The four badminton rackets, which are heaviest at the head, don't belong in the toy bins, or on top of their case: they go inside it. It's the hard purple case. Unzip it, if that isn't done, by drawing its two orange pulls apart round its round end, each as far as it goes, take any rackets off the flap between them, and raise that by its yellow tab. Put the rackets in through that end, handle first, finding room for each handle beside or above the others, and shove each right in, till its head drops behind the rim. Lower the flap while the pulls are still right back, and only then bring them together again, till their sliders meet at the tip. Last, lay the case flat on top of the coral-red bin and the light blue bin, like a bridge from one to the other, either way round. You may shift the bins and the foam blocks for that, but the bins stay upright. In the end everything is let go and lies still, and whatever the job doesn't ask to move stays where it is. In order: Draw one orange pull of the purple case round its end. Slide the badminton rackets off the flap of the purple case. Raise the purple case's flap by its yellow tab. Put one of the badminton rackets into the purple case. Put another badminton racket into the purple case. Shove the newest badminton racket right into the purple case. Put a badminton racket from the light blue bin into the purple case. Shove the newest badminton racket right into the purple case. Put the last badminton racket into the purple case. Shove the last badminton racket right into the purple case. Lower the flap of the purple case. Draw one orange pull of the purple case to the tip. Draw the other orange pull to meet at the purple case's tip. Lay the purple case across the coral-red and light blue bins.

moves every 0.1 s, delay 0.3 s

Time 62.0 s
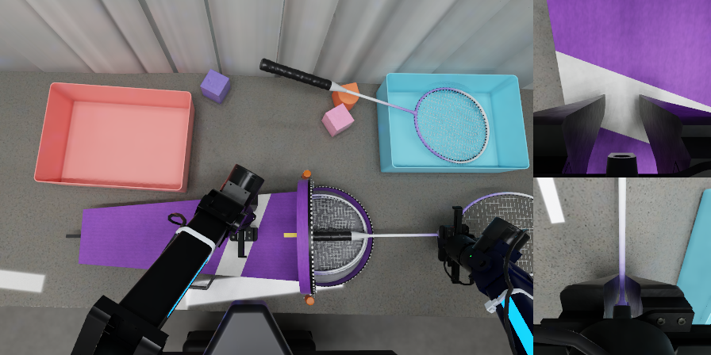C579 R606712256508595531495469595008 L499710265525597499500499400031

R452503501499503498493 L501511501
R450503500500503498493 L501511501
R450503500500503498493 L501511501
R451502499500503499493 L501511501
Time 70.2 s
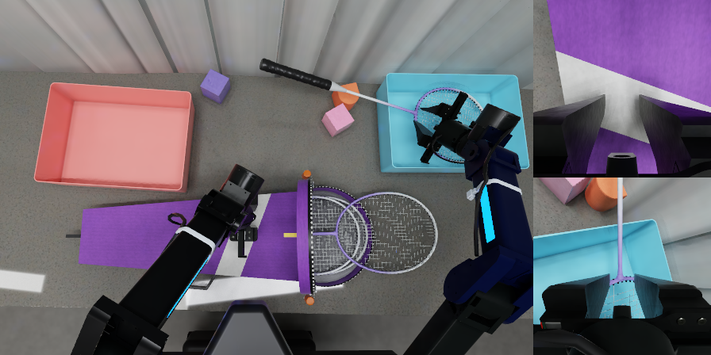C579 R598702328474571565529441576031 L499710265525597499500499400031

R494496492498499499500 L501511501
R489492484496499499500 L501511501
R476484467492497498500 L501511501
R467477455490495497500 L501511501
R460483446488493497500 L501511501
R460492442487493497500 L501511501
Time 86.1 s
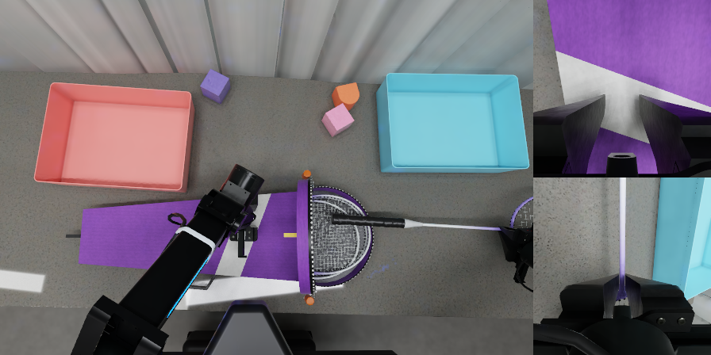C579 R644706257495585552497448585008 L499710265525597499500499400031

R500493503 L501511501
R500494502 L501511501
R499494502 L501511501
R500496501 L501511501
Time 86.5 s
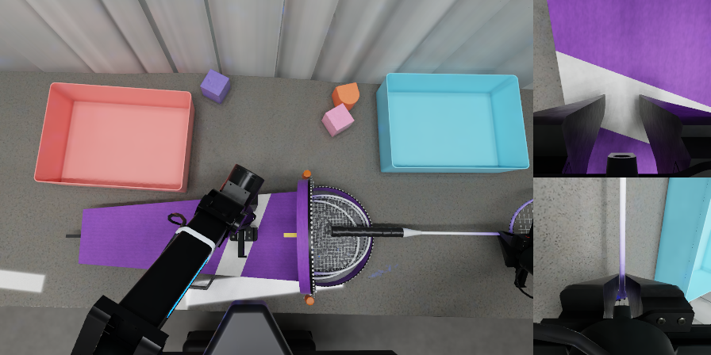C579 R644706256495585553494447585008 L499710265525597499500499400031

R500498501 L501511501
L501511501
L501511501
R496500500 L501511501
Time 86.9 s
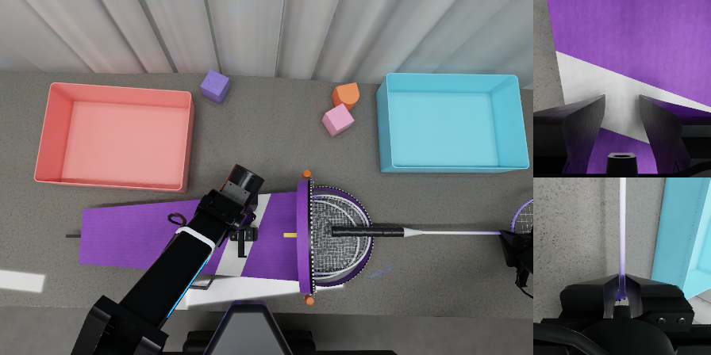C579 R644705257495584554493446584008 L499710265525597499500499400031

R491500499500499499493 L501511501
R482501499500499497493 L501511501
R475502500500499496493 L501511501
R470505501 L501511501
R469507501 L501511501
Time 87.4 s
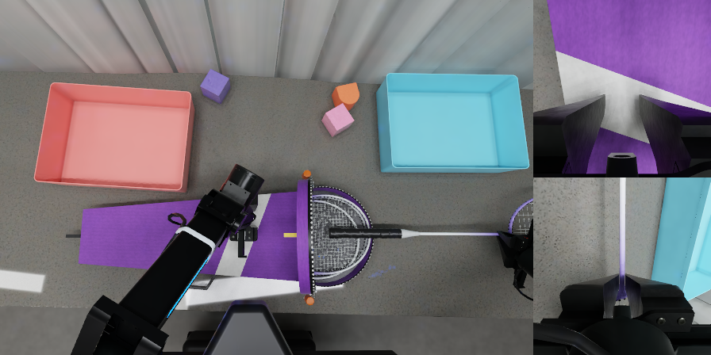C579 R640705256495584554492445583008 L499710265525597499500499400031

R468510501499501501493 L501511501
R469510501499501502493 L501511501
R467509501499501503493 L501511501
R465508501499501504493 L501511501
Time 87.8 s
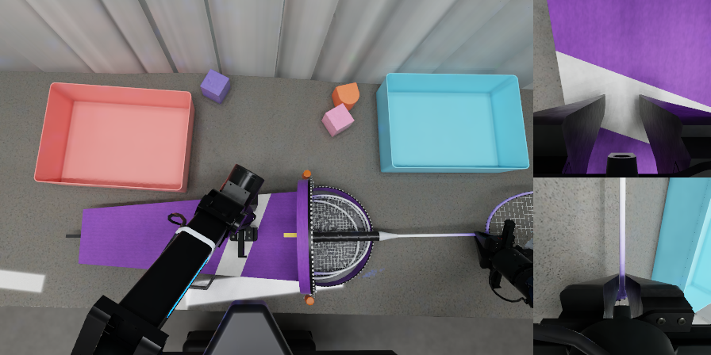C579 R626707256494583555490445583008 L499710265525597499500499400031

R461506502500501503493 L501511501
R459505501500501502493 L501511501
R456504502500500501493 L501511501
R455504502 L501511501
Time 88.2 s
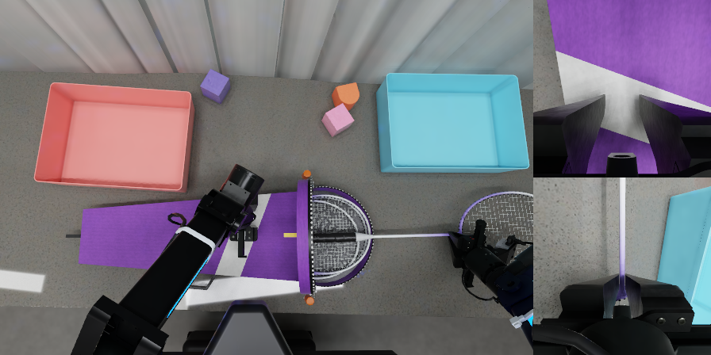C579 R614710256490584554493445583008 L499710265525597499500499400031

R452504502499500499493 L501511501
R450503502 L501511501
R450502501500501499493 L501511501
R451502501 L501511501
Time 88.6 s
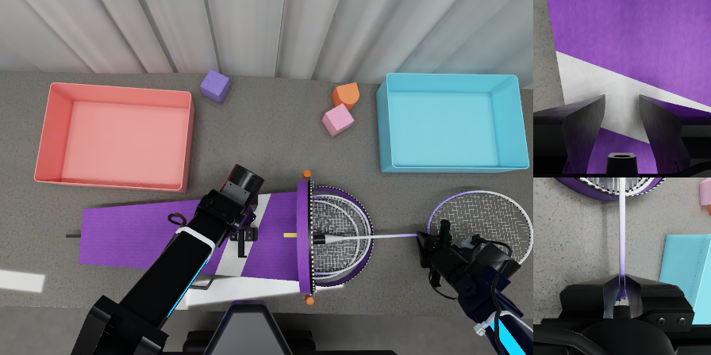C579 R592712256486583554491445583008 L499710265525597499500499400031

R453501501500502500493 L501511501
R454501501 L501511501
R458502500500504500493 L501511501
R461503500500504500493 L501511501
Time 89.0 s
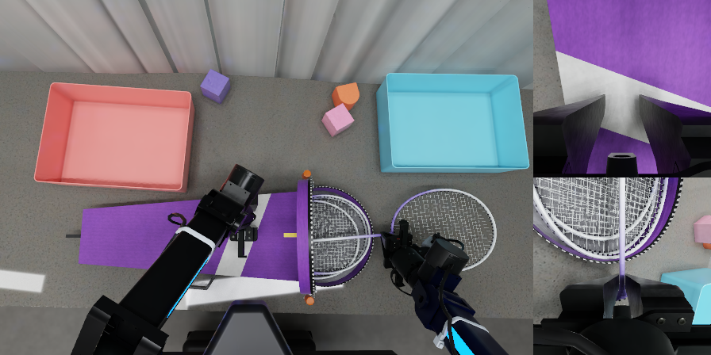C579 R573712256485583553489445583008 L499710265525597499500499400031

R467505501500504500493 L501511501
R470506501500504500493 L501511501
R470507500500505501493 L501511501
R470507499500505501493 L501511501
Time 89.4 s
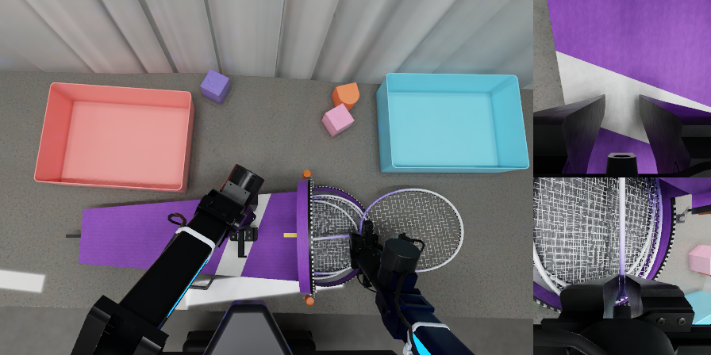C579 R555713255483583553489445583008 L499710265525597499500499400031

R474507500500504500493 L501511501
R477508500499504499493 L501511501
R485506502500504498493 L501511501
R492503503501504498493 L501511501
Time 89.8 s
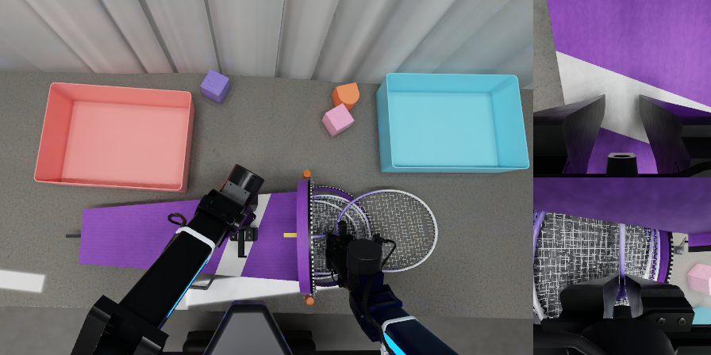C579 R542715255481582553492445583008 L499710265525597499500499400031

R499502502500503498493 L501511501
R502502501500502498493 L501511501
R504502500 L501511501
R504502499 L501511501
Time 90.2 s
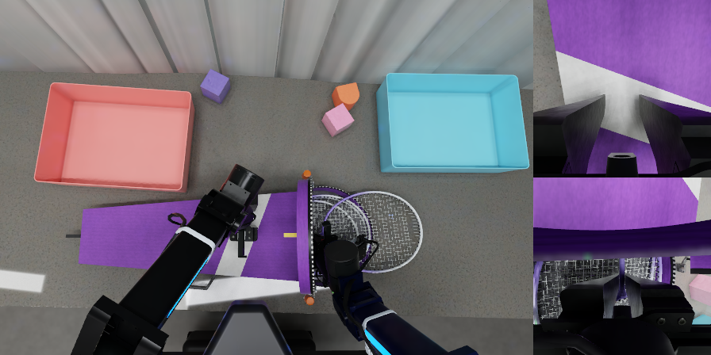C579 R535717255482583553493445583008 L499710265525597499500499400031

R504502500 L501511501
R504502500 L501511501
R503501500 L501511501
R502501499 L501511501
L501511501
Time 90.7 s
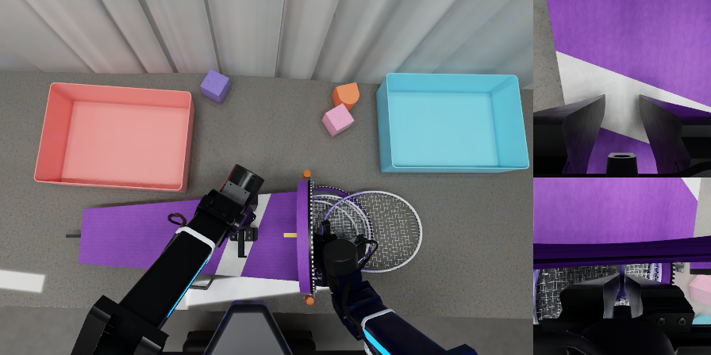C579 R535717255482583553493445583008 L499710265525597499500499400031

L501511501
L501511501
L501511501
L501511501
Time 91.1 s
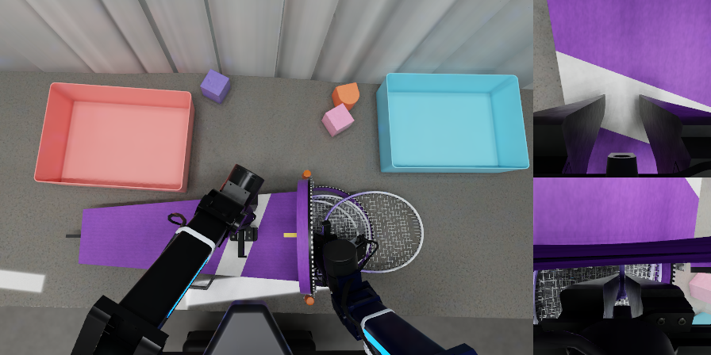C579 R535717255483583554493445583008 L499710265525597499500499400031

L501511501
R500500500500500500521 L501511501
R500499500500500500521 L501511501
R500499500499500501515 L501511501
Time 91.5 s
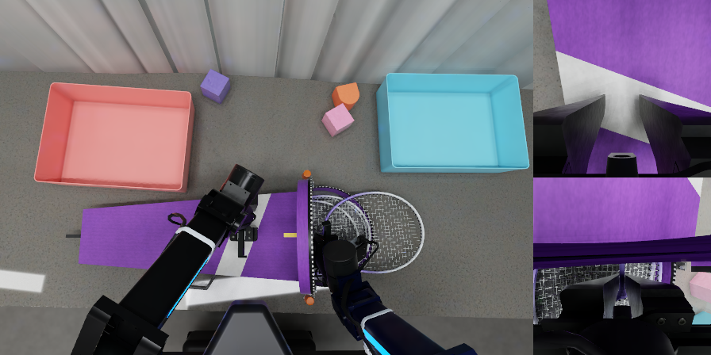C579 R536717255484583554493445583008 L499710265525597499500499400031

L501511501
R502494496488501501500 L501511501
R505487494478502502500 L501511501
R510483488468503502500 L501511501
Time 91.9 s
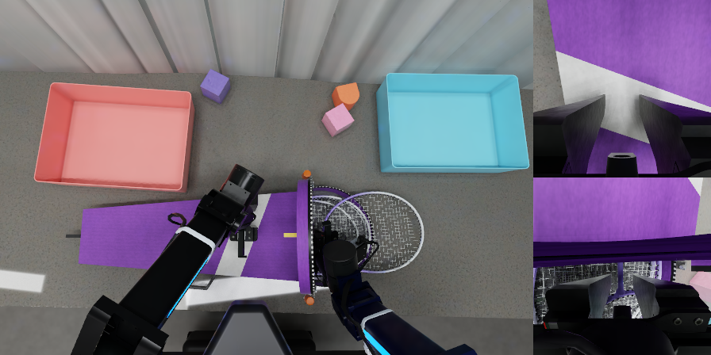C579 R536717255484583553493445583027 L499710265525597499500499400031

R513484479460503501500 L501511501
R527487478464503498491 L501511501
R541490480470502495491 L501511501
R562495487482501490494 L501511501
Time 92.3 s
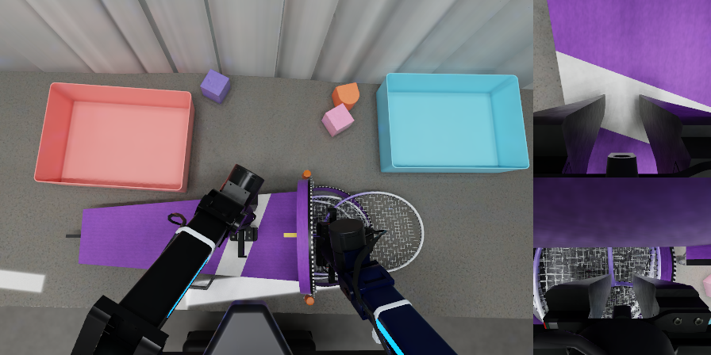C579 R539710256484595526497473596027 L499710265525597499500499400031

R575497495491500486500 L501511501
R585498501496499483500 L501511501
R585498503497498483500 L501511501
R585498504498498483500 L501511501
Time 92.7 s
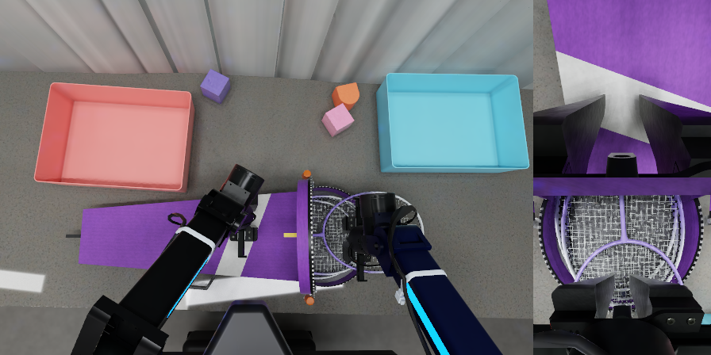C579 R560707254495600503501497600018 L499710265525597499500499400031

R584497505498498483500 L501511501
R575503505498498485500 L501511501
R566508505498498487500 L501511501
R543521503498498492500 L501511501
